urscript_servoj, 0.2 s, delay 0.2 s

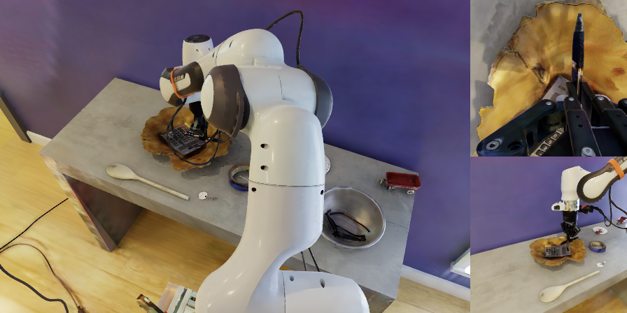R joints 18 46 20 -90 -16 128 -47, 544 391 80, -11 -2 -99, -99 -3 11, 11. Camera -188 -1 988, 59 22 -78, 35 -94 -1
servoj([0.3181, 0.8061, 0.3479, -1.5741, -0.2787, 2.2411, -0.8278])
rq_move(223)

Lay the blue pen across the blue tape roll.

servoj([0.2728, 0.4834, 0.2365, -2.0812, -0.1777, 2.5239, -0.3517])
rq_move(255)
